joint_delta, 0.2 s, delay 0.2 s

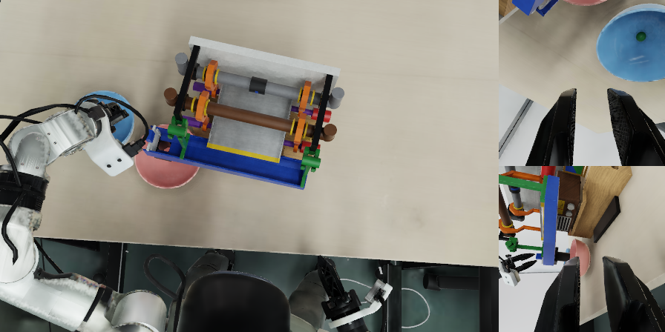R joints 55 -18 -14 -44 93 35 23, 142 -124 102, 87 47 -12, 0 -24 -97, 17. L joints -135 88 -129 18 8 -44 -44, 334 269 185, 49 -2 -87, -51 80 -31, 24. Camera 77 -5 940, 26 3 -97, 13 -99 0

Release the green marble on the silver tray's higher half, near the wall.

R500500500500500500500501 L576457489619329572473501
